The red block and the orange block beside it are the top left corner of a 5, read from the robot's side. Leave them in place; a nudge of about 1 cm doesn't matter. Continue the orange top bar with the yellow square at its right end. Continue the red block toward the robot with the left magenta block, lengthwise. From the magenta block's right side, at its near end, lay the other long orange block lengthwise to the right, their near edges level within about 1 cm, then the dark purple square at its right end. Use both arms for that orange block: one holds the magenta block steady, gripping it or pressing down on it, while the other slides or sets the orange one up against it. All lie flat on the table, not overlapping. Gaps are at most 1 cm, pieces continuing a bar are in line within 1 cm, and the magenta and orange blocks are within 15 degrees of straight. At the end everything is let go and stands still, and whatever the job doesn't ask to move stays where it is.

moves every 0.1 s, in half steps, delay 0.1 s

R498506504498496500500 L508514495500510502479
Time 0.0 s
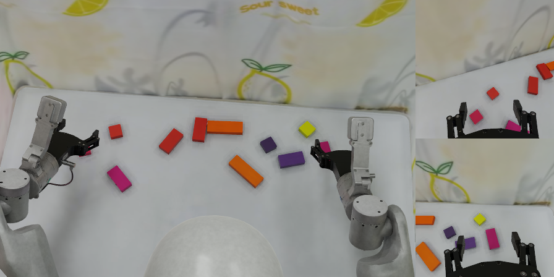C566 R565797380497555583600499504071e579791253 L429798390528557577594499466071e428794271

R499512508496494498500 L513528491499518506479
R500522518493490495479 L522554482497534512486
R496528524489484495479 L534568477497550514500
R499530528489482495486e564472542 L529574473494552517500e417472496
R501530530489482495500e567468544 L528568475494552519500e410464507
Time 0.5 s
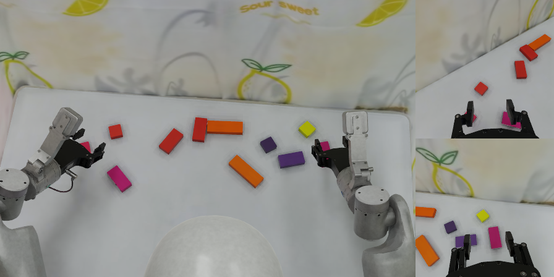C566 R563804384488561578599499515051e585788258 L436810386547561564577507437050e418791270

R507532527489484491500 L524564478496554519500
R503528530489484493500 L522556480496554519500
R501528530489482493500 L519546484498552518500e434456549
R503528530491482493500e547460550 L517542488498552516500e437450556
R505528530491484493500e543458550 L511540489496552519500
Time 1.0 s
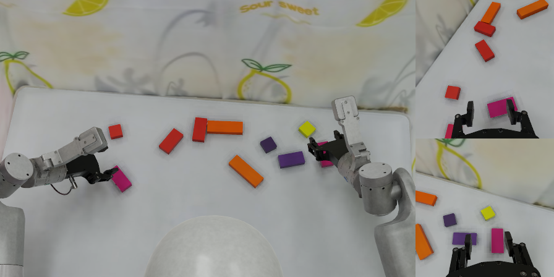C566 R562813391479570569595497532050e597781270 L443824380561571535536514408050e402782279

R507528529489484493500 L513534491498554518500
R503526532489482495500 L511526493498554518500
R505526534491482493500 L510522495498552518500e476444581
R505526534491484493500 L506516497498552518500e470426585
R503526532489484495500 L498516498498554518500
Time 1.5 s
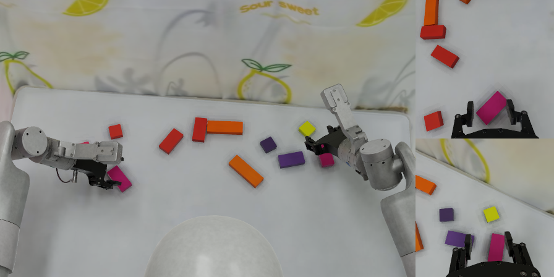C566 R562822397473577557588497547050e603772282 L447832377559581502485513402050e397770298

R503526532489484495500 L496512498498554518500
R503524534491484493500 L496508500498552520500
R499524534491484495500 L494504503500554520500
R497524534489484495500 L496502502500554518500
R499522530491484495500 L494500505500548518500
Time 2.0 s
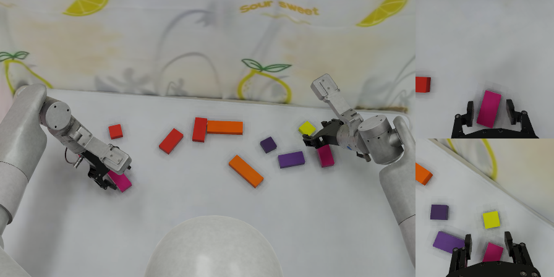C566 R561831403468584543580499560050e601766296 L447834375541588476439506421050e400752319

R497516528494486497500 L492498505500542518500
R500512520496492496500 L496498504499530512500
R498506516498494498500 L496498504499518508500
R499502508 L498500502500508504500
R500498504
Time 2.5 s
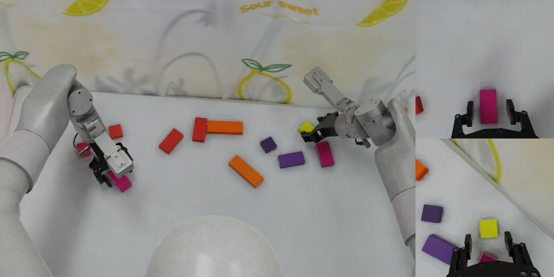C566 R561835407466586538575500567050e597763304 L446834376526591467422500437050e408744329

hold
hold
hold
R499512506 L502514498
R495528511 L505528493
R489536511 L511538487
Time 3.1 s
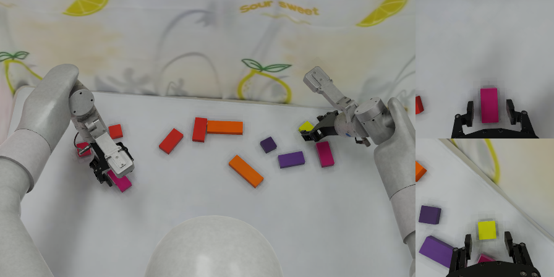C566 R561837408466586538574500567050e595763305 L446837375526591468422500437050e409743330

R487536513 L513540485e517502508
R491526511 L511530487e515494511
R493516507 L499516492
R498506504500502500460 L502504498500502500460
R500500502500502500460 L502500500500502498460
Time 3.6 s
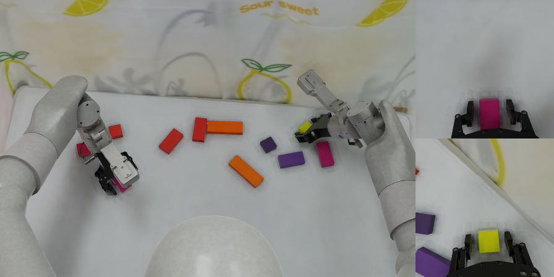C566 R558843410466586538575500567038e591764308 L448843373526591468422500437038e411744331

R502498502500502500462 L502500500500502500462
R500498502500500500471 L502500498498500500472e507490507
R500500500500500500472 L502500498498500500472e507490507
R500500500500500500471 L498500502500500500472
hold
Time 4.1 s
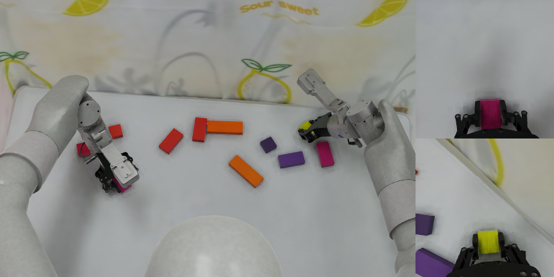C566 R559843410467586538575500566029e591764308 L448842373526591467422500438028e411743331

hold
R500496500 L500486500
R500490500 L498472500
R500480500 L509466507500476502490
R500470502502496500490 L521466514500452502490
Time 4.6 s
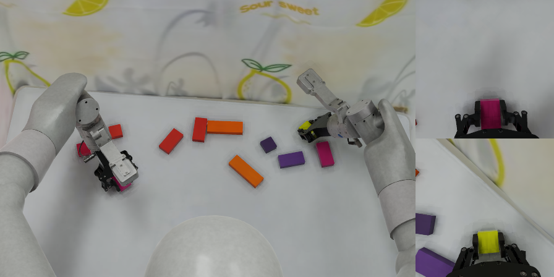C566 R559841410467587537575500566029e592764308 L449839373527591469426499432028e409741330

R492466503504488500490 L532470517502444498490e460466484
R486468501504482498490 L536478519502442498490e466470483
R476474502506478495490 L534486517500444502490
R470478503506478495490 L538490518500444500490
R466484501506480497490 L542490520500444498490
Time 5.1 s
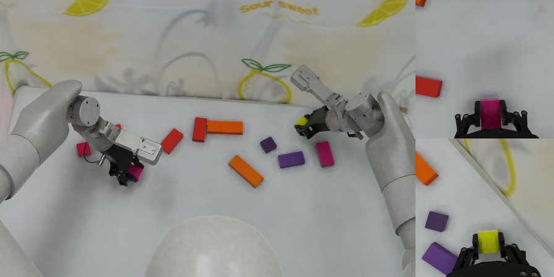C566 R554835410463586535564496577028e593761309 L459834379539591488471500404029e400736326

R464486502506480499490 L540492518500442498490
R464492500504478498490 L540496516500442498490
R464494502504478498490 L540500514498444500490
R462494502506478497490 L542502514498444500490e495536486
R464496502506480497490 L544500514498444498490e498548484
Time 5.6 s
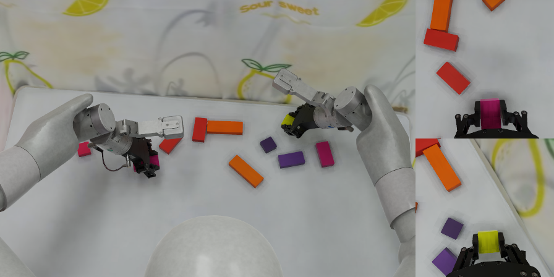C566 R544833410458585531548491587029e591759312 L469832386539591511525501403029e398739323

R464498500504480498490 L543502512498444496490
R464498500504480498490 L544506514498444498490
R464500502506478497490 L547508511498444498490
R464502502506478497490 L547508509498444498490
R464504500504480498490 L547510509498446498490
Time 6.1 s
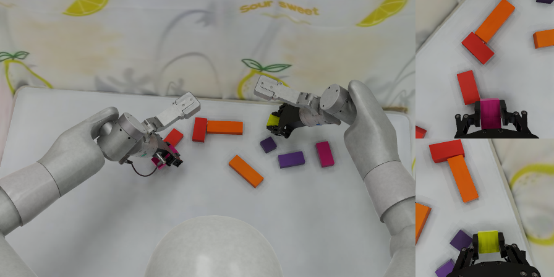C566 R535833410454585527530486594029e586758316 L478832392528591531572501431029e403754320

R464504500504480498490 L549512509498446498490
R464506500506480495490 L547514511498444498490
R464508502506480495490 L548514513498444496490
R468510501504480498490 L541516512498450496490
R474512501502482498490 L537518510498456498490
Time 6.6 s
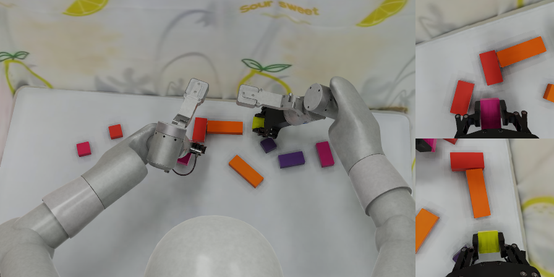C566 R526835409452585522512481598029e580758319 L488834398510590542597501475029e419769319

R484512502502492498490 L527518507498472498490
R490510501 L520518504498486498490
R498506500 L506512501498494500490
R500506498 L504506498
R502504498 L502502498
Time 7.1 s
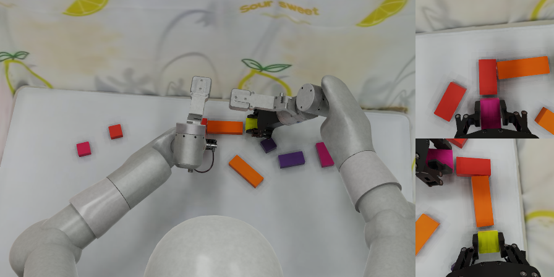C566 R524836410451585521508481598029e577757321 L491837399505591542599500489029e428773320

R502504498 L502502498
L502502498
L502502496
L502502498
L502500498
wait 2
R500508500 L500510500
R498518502 L500518500
R494520501 L498520500
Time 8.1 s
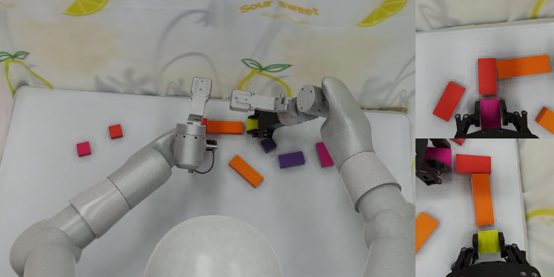C566 R524839410452585521508480598029e576758321 L492839399505591542599500489029e428773320

R494518499 L500520498
R496512500 L500516498
R498508500 L500512498
R496504500 L500508498
R498504500 L500508498
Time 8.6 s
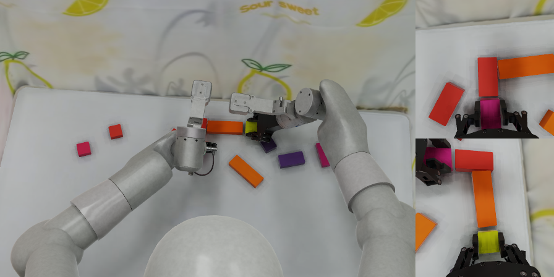C566 R524841410452585521508481598029e573759321 L492842399505591542599500489029e428773320

R498504498500498500515 L500506498
R498504498500498500515 L498506500
R496502498498500502513 L498504500
L498504500
R496498500 L498504498
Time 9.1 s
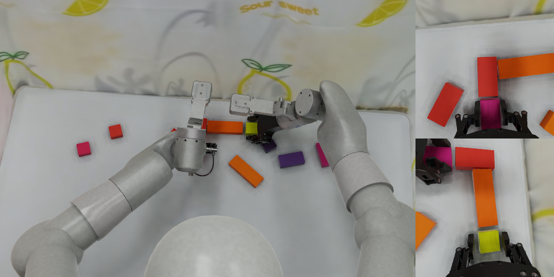C566 R524843410452585521508481598042e573759322 L492842399505591542599500488029e429773320

R496496500 L498504498
R496496500 L498504498
R496498500
R498498500
R498498502
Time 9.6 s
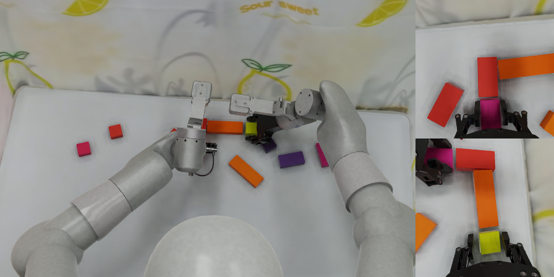C566 R523842410451585520508481598043e572759322 L492842399505591542599499489029e429773320

hold
hold
hold
hold
R500488500
R500478498
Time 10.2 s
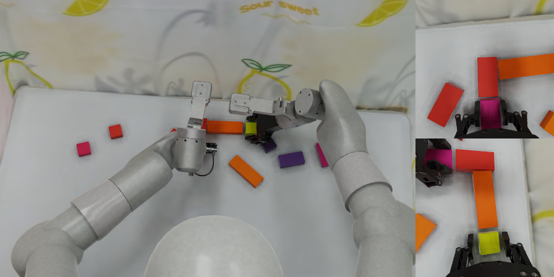C566 R523842410451585520508482598043e575759320 L492842399505591542599499489029e429773320

R504458478499516506507
R508446457497534514507
R517466426496542519500
R517488406494544519500
R514506396492544519500
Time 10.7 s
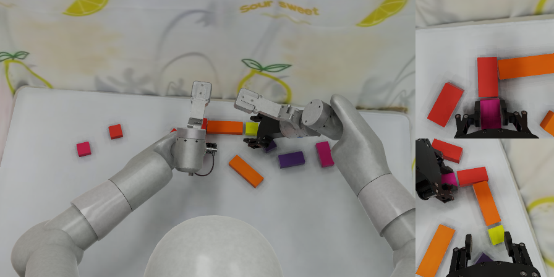C566 R524830399448579534539486591049e592765305 L492842399505591542599499489029e429773320

R512514394492544519500
R510522401492540517500
R507526409491534515500
R504526437493524511500
R502526460495514507500
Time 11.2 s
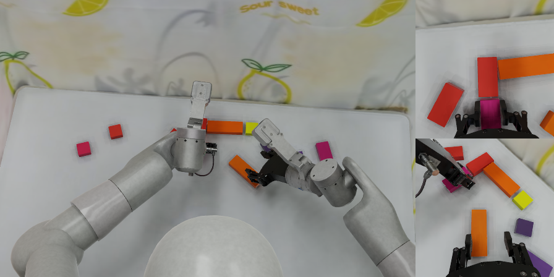C566 R526832380451573547568498574049e601774282 L492842399505591542599499489029e429774320

R502516482498506502500
R499508490
hold
hold
hold
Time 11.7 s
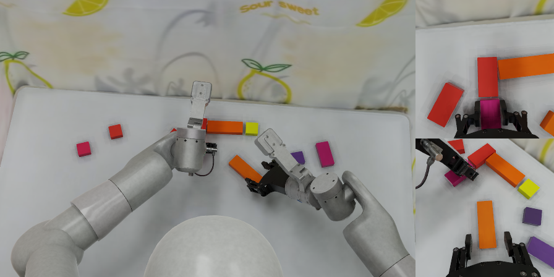C566 R526834377451573548570499572049e600776278 L492842399505591542599499489029e429774320

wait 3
R494514505
R489528509
R485538512
R485536514
R489526509
R491516507
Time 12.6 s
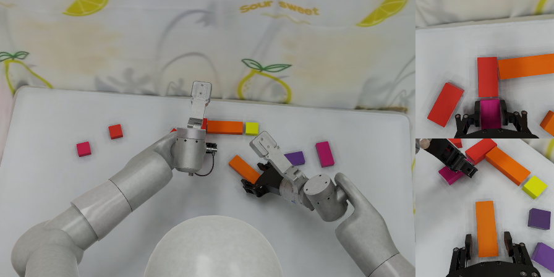C566 R524842379451573548570499572049e597778279 L492842399505591542599499489029e429774320

R496506504500500500460
R498500500500500502460
R498498500500500500462
R500500500498500500471
R498500500500500500471
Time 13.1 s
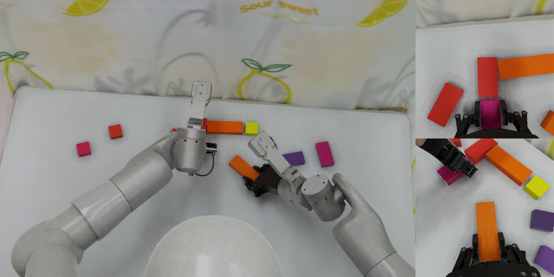C566 R524842380452573548570499572029e597778281 L492842399505591542599499489029e429774320

R498500500500500500471
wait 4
R498490500500496500490
R498480502500492500490
R493482511502470500490
R485492516502448500490
R490496525502442498490
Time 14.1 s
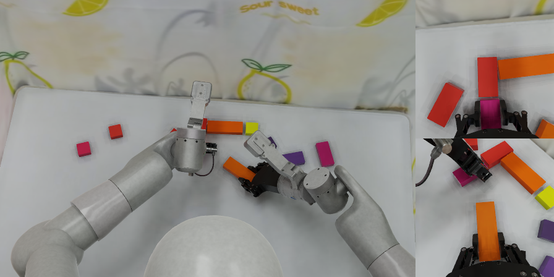C566 R520841379441572535552501585029e596775287 L492842399505591542599499489029e429774320

R491494531502442498490
R487494529504448498490
R487494527504456498490
R482498524502476500490
R479500528500492500490
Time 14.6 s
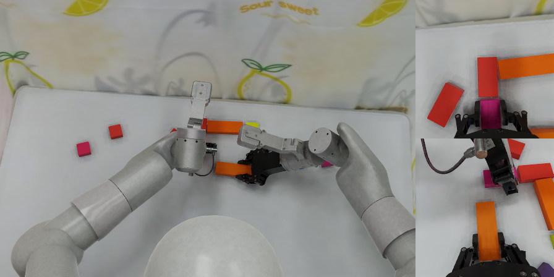C566 R516841384432573509513499599029e590768305 L492842399505591542599499489029e429774320

R485502514
R493498507
hold
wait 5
R496502504
R491506511
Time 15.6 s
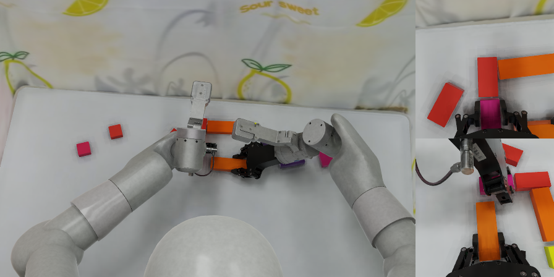C566 R514841386432573508511500599029e586768309 L492842399505591542599499489029e429774320

R483506512
R479506510
R481504508
R484500506
R490500503
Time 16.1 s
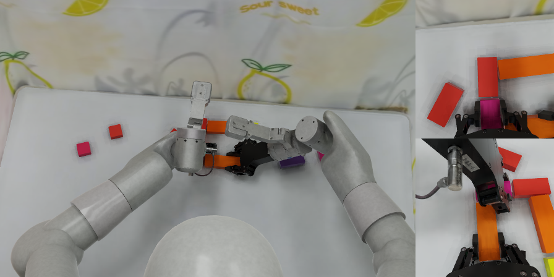C566 R510842388432573508511500599029e582768311 L492842399505591542599499489029e429774320

R494502503
hold
hold
R500500500502500500515
R500500500502500500515
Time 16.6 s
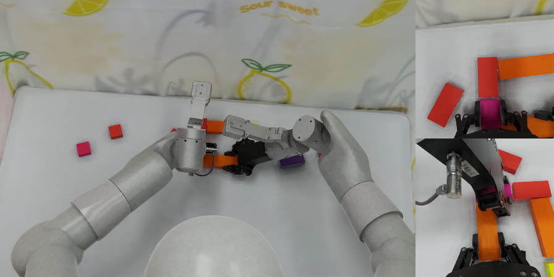C566 R509842388432573508511499599030e581768311 L492842399505591542599499489029e429774320

R500502498500500500513
hold
hold
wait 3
R500486500 L500502498500500502515
R500474500 L500502498500500502515
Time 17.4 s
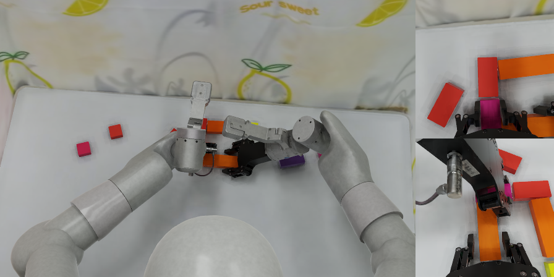C566 R509842388432573508511500599043e583768310 L492843399505591542599500489030e428773320

R513460507500520500506 L500492498500500500513
R525448514500540498506 L502476504
R545462510498548496500 L492454503502500498528
R555476511498550498500 L486434501502500500527
R559488512498552498500 L462432498502500500518
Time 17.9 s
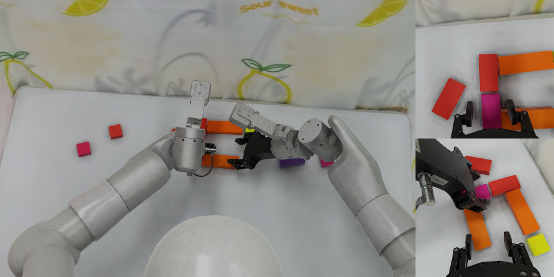C566 R517832392440574529544500590048e591770302 L490837398505591541599500489066e424773318

R559496512496552496500 L443438490
R557500510496550498500 L422450484
R556502513498550498500 L422460480
R549510509496546498500 L426468481
R537512504496540500500 L434474482
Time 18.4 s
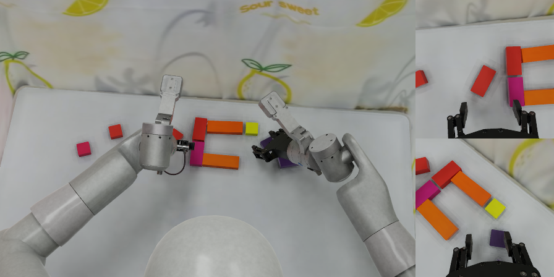C566 R533832397462577551580499560048e592777291 L473825393505591542599499489069e410769314

R520512502498528500500 L455482488
R506514499498516502500 L471488495
R500508500498508502500 L490492499e482480502
L496494500e489482507
L500492504
